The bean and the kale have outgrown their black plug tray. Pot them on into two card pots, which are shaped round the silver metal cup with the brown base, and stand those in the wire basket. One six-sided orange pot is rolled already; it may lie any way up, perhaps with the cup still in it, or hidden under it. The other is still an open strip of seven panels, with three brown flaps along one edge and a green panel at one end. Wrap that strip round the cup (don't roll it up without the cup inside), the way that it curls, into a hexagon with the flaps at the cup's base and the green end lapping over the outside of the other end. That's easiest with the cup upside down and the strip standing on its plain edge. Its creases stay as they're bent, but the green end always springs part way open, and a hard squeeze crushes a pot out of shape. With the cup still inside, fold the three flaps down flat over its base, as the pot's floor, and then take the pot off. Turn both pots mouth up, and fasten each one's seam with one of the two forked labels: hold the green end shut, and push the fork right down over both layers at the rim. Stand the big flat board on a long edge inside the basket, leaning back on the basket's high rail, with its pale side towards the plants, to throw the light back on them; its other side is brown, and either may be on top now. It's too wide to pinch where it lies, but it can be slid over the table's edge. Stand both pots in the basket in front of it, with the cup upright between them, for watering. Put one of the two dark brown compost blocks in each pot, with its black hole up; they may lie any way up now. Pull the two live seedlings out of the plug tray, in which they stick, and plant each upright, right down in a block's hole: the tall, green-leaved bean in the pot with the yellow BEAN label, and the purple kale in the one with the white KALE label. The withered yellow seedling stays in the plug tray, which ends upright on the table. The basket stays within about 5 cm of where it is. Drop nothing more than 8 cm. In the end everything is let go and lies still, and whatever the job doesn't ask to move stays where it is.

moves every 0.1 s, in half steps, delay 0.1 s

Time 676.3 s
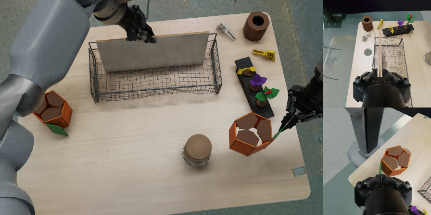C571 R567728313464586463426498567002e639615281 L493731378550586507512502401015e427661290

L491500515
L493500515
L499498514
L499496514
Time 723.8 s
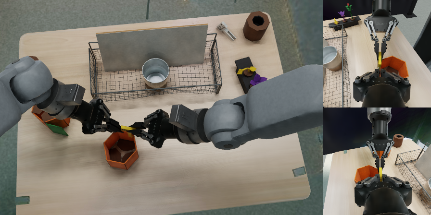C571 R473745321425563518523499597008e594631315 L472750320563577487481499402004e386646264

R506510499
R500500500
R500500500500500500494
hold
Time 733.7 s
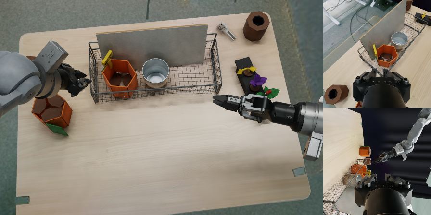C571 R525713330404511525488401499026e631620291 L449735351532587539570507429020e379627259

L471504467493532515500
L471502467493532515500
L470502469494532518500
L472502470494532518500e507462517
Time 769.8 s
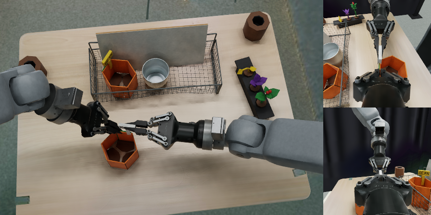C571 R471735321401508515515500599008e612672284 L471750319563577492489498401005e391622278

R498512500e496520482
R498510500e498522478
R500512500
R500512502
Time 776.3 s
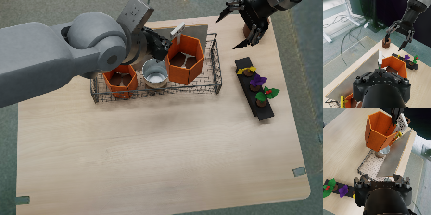C571 R536723376449586498449472581078e616638302 L503704361545577546575496434005e400608287

R553504559510492481506 L518554526500476502497
R535502539505496488500 L509536515498486500497
R531508535505496486500 L513538517498484500497
R543516542508492483500 L514550527500476500497
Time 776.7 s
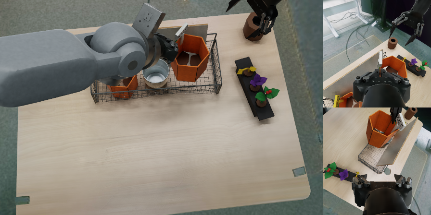C571 R544724385459591500442474577084e611636306 L506712366537577551583496445005e407612293

R544516548510490481500 L520564520500476500497
R541518542510492481500 L511566515500484500497
R533518535510490479500 L507570513500492500497e519562508
R530518531510490479500 L501572510500494500497e516564503
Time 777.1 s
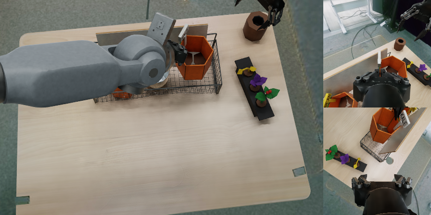C571 R553728393472596503434478571084e605635309 L510724369531577556590496456005e414620297

R533526537512488475500 L498544504
R541534542514484471500 L500510504
R537536539513484471500 L499496506
R531532533510488475500 L500498504
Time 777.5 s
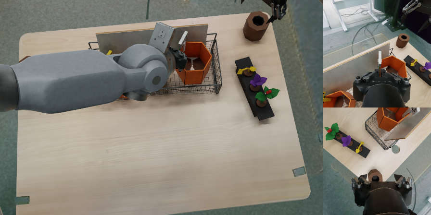C571 R560734400489599510423485563084e600634312 L510732369530577556591496458005e416627298

R526526526510492481500 L500498504
R517516513505496488500
R515514509503496490500
R515514513505494490500
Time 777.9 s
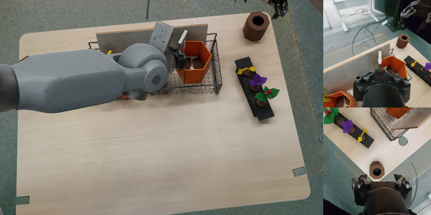C571 R565738405500599516419491558084e595635314 L510732370530577556591496458005e416627298

R513516511505494490500
R511514507503496492500
R509510509503498492500
R511510509503498492500
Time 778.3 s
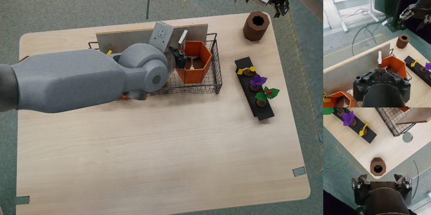C571 R567741407506598519416494554084e593636314 L510732370530577556591496458005e416627298

R511510509503496492500
R511512509503496492500
R506508504
R502504500
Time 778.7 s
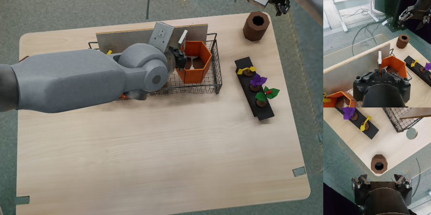C571 R569742409510597521415497553084e591636315 L510732370530577556591496458005e416627298

hold
hold
R503526494500504500500 L500526500498498502497
R501548488500508500500 L500548500
R499544486500506500500 L498544496
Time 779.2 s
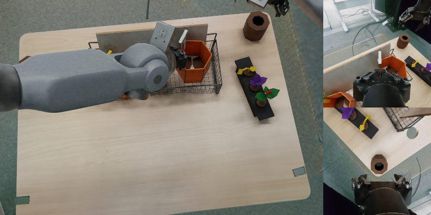C571 R569745409510597521416497554084e590638315 L510734370529577557591496459005e417628298

R500534496 L494540497
R503526506 L498534500
R506530503 L498538496
R506526503 L496532496e502530496
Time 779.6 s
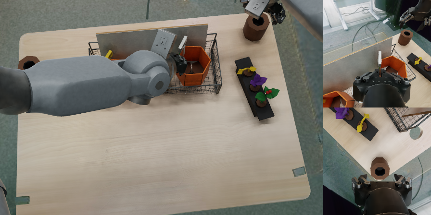C571 R569752409510597521417497555084e587642314 L510741370529578556591496459005e419632298

R504518502 L498524498e501526494
R504514502 L498522496
R502512502 L498518500
R502512502 L500518498
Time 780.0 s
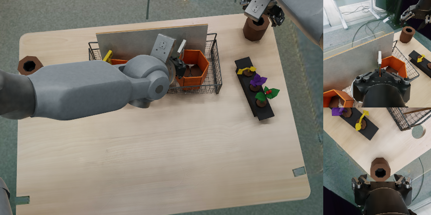C571 R570755409511597521417497556084e584644314 L510745370528578556591497459005e420636298

R502512500 L498518496
R502510500 L498518496
R502506500498500500460 L498512496498498500521
R500504500498500500460 L500508496498498500521
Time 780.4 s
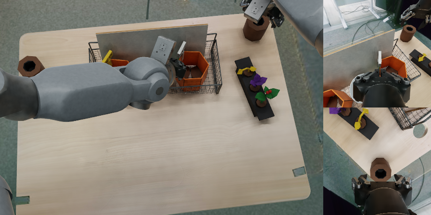C571 R570757409511597521417497555080e582645314 L510748370528578556591496459006e420638298

R500502500500500500466 L500504496500500500517
R500502498500500500478 L500504496500500500505
R500502498500500500478 L498504496
R500502500500500500477 L498504496
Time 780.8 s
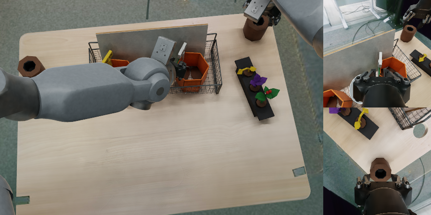C571 R570757410511597521417497556064e581645315 L510748371528577557591496460024e421638298

L500504496
L500502496
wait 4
R500470498 L491456485
R500438498 L484414473
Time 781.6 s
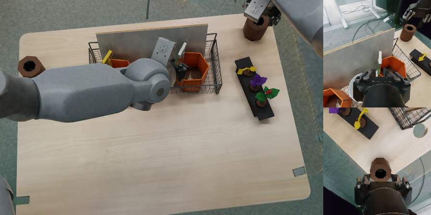C571 R570757409511597520417498556064e582644314 L509748369528578556592496460024e420637297

R492406501502490500490 L482404478500512504508
R480396500502480502490 L480424480499522508508e453452482
R471408491502472502490 L466448493499526512506e463458483
R469418487502468502490 L464464497497528514500
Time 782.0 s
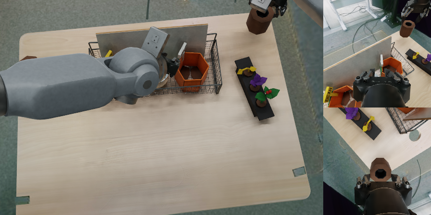C571 R569742408509597521412498548064e593636314 L504732365529580553587500452031e411627295

R475440488502474500490 L474472504499522512500
R475442488502474500490 L467474505501520512509
R469436483500470500490 L462474503499526514509
R475444490502476500490 L467474507499520512506e504436500
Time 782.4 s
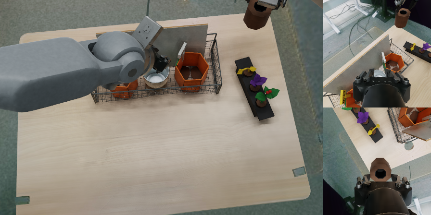C571 R563730404505597522405498530064e601628312 L498727365531583546577507436036e408618293

R469448487502478500490 L467478509499520512500e512432503
R462450475500476500490 L463478505499526514500
R463452481502482500490 L459480509501520512500
R460458479502488500490 L461484509501516510508
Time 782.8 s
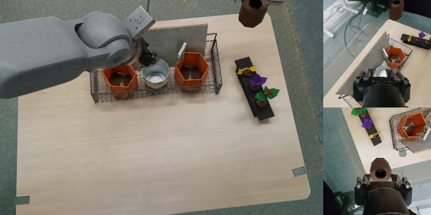C571 R558722401501597523401498516064e605623311 L492723365531586540565511425040e408608293

R450460470502492500490 L457488504499520512508e518440500
R441456467502494500490e498466502 L451484508499522512506e524432500
R439460465502494502490e494466503 L443484513501522514509
R443464465502492500490 L433492510499520514508
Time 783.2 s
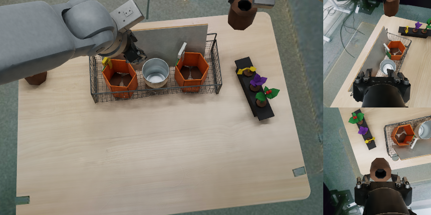C571 R548714394500597523401497510064e605618311 L483720365530589534551516415048e410597292

R441470463500492500490 L431492508499520512506
R460478479 L455492510501512506500
R458482478502496500490 L449498510501514508508
R452484472502496500490 L437502505499522512508e504480496
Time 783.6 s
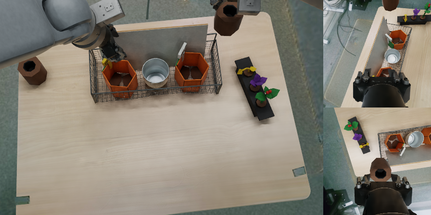C571 R538710387499597523400497506064e604615312 L472719366528591530538518410056e410592290

R437482463500492500490 L425500512499520512506e503482494
R443502467 L427500512501520512509
R448520472 L423500510501522512508
R454534470 L425500508499522512506
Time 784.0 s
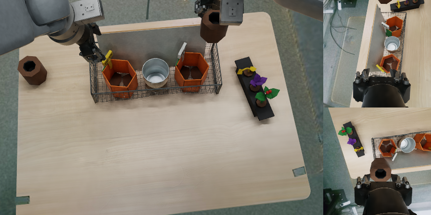C571 R528710381498597523400497504064e600614313 L459720366525594525521520404066e410590289

R460544473500496500490 L427500512499520512509
R464554475 L429500512499520512508
R464560475 L427500510499520512506e486508495
R475538484 L453498508501512508500e487508493
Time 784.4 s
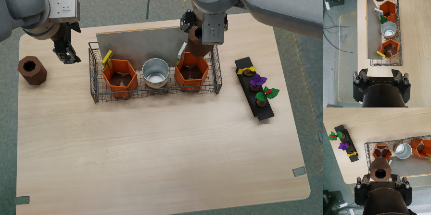C571 R520719375498597524400497502064e596619315 L444720367520596520504519402076e410589289

R488512495 L453502508501514508508
R499496506 L441504505499522512507
R499496506 L427506508499522512505
R500496504 L427514508499524514500e494518501
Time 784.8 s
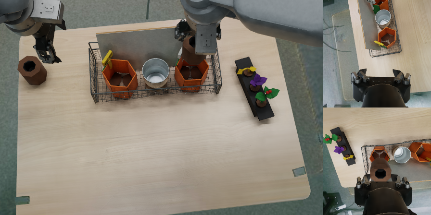C571 R518723373498597523400498501064e594621316 L433721368516597517490519402083e408590288

R500496504 L427520508499528516500
R500496502 L449516506499518510500
L455516506499520512500
L453524506499530516500
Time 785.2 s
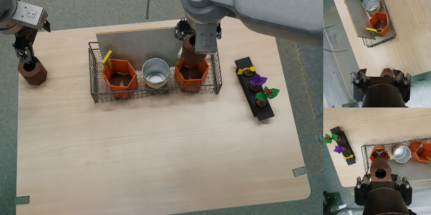C571 R518723374498597523400498502064e594621316 L422724369511598514475517405084e408593289

L447534506498534520500
L445536505498534520500
L453534504499530516500e509528513
L459530505499524514500e503526508
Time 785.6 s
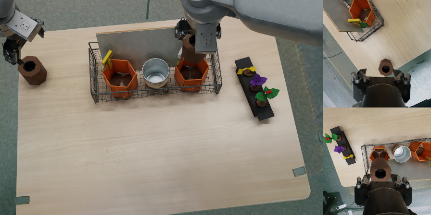C571 R518723374498597523400498502064e594621316 L412731369500599511449510415084e411596293

L469524505499520512500
L486512505499512506500
L486508505500510504500
L482510504499510506500
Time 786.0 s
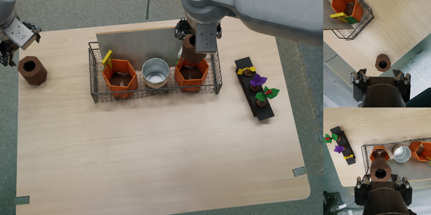C571 R518723374498597523400498502064e594621316 L407735370495599511438506422084e412600294

L482512502499510506500
L488510503499510506500
L486510503499508506500
L490510503500508504500
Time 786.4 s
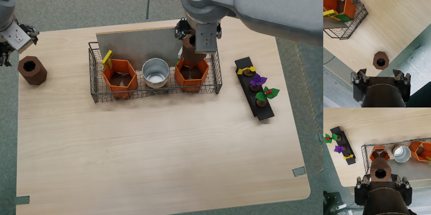C571 R518723374498597523400498502064e594621316 L404737370493599511433503426084e413601295

L488510501500508504500
L490506501500506504500
L496502502
L498498504
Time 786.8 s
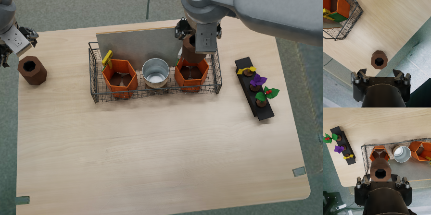C571 R518723374498597523400498502064e594621316 L402739370491599511430501429084e414602296

L498498504
hold
hold
hold
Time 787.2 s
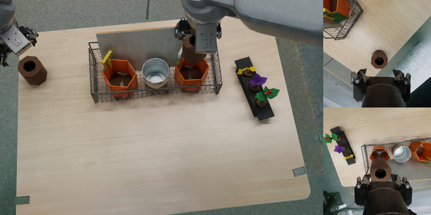C571 R518723374498597523400498502064e594621316 L402739370490599511429501429084e414603296

hold
R499518488 L504526494500506500500
R498536474500498500490 L511552489500512500500
R498550474 L505568488498508500500
R502554482 L496564500
R503544494 L491544509
